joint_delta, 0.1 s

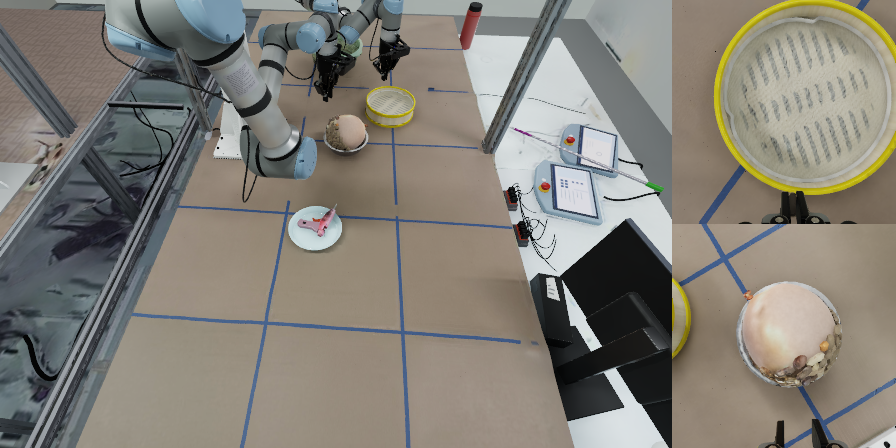R joints 22 -37 107 -119 105 105, 322 8 211, 0 0 -100, -51 -86 0, 27. L joints -50 -120 -93 -92 -123 4, 554 302 121, 0 0 -100, -82 -57 0, 9. Camera 422 -1139 995, -3 58 -82, 100 6 0

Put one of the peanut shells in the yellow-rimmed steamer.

R500500500500500500501 L537405641436521466491
